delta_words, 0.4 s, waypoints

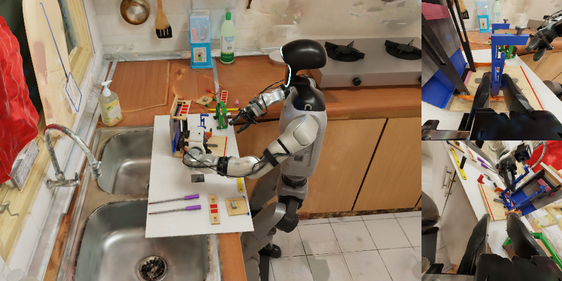R 99 865 1123, -70 28 -66, -66 -60 45, 28. L -39 844 1020, 12 26 96, 99 0 -13, 15. Camera 919, 0 64 77, 100 0 0

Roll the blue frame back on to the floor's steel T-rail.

R right 0 open 1 L left 8 up 2 away 2 ccw 1 close 15
